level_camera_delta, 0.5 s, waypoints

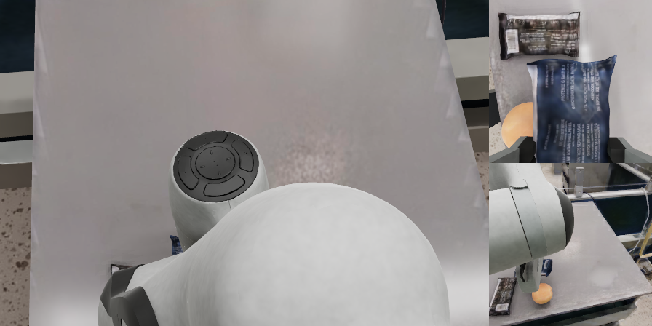R -21 818 239, 1 100 0, 8 0 100, 49. Camera 908, 0 91 41, 100 0 0

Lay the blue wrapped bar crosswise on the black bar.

R449496483500500500496
